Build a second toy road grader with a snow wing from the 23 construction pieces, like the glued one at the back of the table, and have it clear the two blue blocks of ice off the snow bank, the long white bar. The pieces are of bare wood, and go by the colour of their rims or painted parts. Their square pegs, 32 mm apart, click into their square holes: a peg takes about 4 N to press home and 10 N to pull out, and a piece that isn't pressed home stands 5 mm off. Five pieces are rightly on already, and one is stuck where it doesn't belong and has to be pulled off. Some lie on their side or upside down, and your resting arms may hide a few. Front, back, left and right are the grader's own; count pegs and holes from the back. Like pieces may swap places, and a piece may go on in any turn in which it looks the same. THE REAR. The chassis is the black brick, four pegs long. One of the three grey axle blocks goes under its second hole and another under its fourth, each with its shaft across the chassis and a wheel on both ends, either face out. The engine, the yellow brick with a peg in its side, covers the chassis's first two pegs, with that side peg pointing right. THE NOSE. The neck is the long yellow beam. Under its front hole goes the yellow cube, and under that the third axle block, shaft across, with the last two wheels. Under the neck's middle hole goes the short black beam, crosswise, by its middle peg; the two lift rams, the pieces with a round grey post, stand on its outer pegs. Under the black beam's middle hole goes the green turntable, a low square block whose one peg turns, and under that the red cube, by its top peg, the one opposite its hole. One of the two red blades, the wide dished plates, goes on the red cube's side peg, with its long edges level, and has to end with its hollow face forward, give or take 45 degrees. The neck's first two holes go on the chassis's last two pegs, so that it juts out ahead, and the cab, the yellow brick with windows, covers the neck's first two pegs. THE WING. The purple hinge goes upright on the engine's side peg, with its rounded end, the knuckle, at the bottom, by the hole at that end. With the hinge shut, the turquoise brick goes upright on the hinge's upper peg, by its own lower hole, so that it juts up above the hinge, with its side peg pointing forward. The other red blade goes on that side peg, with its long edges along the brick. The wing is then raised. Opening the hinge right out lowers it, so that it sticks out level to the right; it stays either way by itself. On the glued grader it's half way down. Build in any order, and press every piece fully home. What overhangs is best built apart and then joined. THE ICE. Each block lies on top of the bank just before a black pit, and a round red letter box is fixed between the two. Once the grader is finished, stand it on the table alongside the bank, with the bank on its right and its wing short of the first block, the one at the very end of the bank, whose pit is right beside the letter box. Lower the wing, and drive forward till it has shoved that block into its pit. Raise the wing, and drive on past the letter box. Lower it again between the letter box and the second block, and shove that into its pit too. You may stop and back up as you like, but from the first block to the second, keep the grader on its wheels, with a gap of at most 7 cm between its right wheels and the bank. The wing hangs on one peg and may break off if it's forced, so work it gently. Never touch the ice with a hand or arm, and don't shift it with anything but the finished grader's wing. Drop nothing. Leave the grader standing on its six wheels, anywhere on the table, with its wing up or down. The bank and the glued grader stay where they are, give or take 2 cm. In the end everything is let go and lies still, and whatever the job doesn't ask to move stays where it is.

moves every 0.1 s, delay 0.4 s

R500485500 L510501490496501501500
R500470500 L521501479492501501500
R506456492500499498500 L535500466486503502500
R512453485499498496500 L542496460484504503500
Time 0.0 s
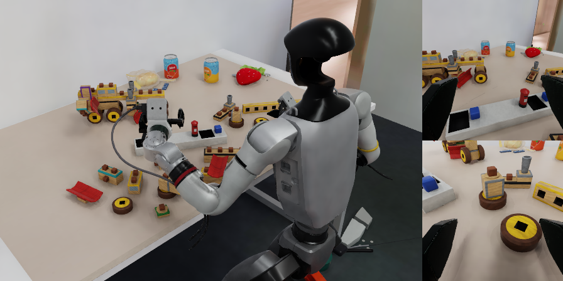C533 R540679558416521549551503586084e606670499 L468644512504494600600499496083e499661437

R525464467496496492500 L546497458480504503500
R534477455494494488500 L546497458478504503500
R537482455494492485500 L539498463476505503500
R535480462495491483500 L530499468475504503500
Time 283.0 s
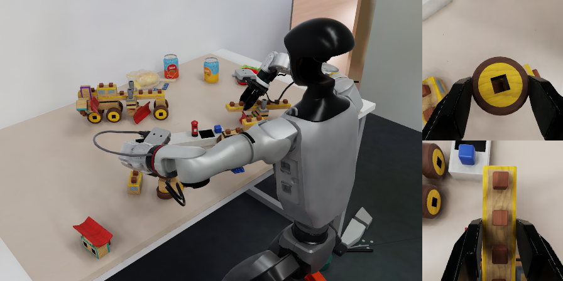C533 R524671562444581484469498595031e583632538 L471672479534571562588499453052e491627423

L500505499
L500505499
L500504499
L500504499
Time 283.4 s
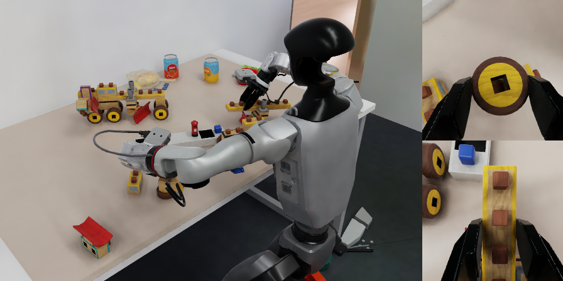C533 R524671562444581484469498595031e583632538 L471672479534570562588500452052e490627423

L500504499
L500504499
L500504499
L500504499
L500504499
L500504499
L500504499
L500504499
L500499498499504499490
L500493498500510500490
L500493497500512500490
L499493496500511501490
L499496497500507500490
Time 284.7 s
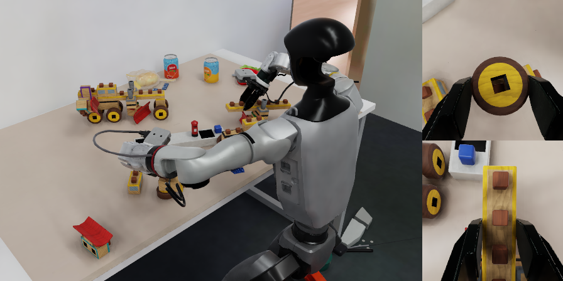C533 R524671562444581483469498595031e583632538 L471672479535570562587500451052e490627423

L499497498500503500490
L500499500
L500499500
L500500501
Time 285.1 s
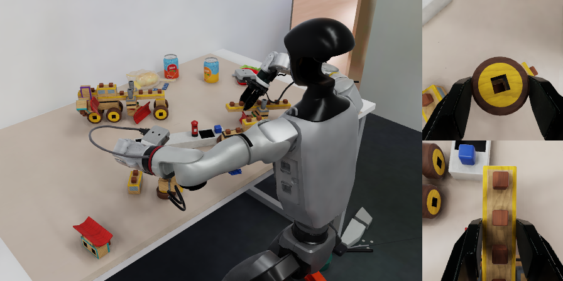C533 R524671562444581483469498595031e583632538 L471671479542570558581499442052e489630426

L500501501
hold
L500498500
L500497501
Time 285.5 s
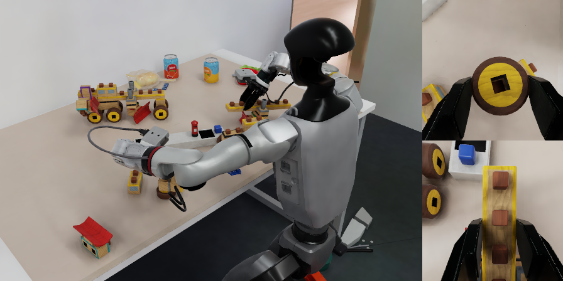C533 R524671562444581483469498595031e583632538 L471671478543571556580499441052e489631426

L500497501
L500497500
hold
hold
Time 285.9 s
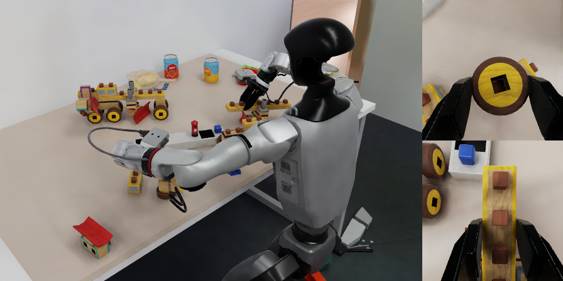C533 R524671562444581483469498595031e583632538 L471672478543570557580499441052e489631427

hold
hold
L500499501501497500490
L501498501501494500490
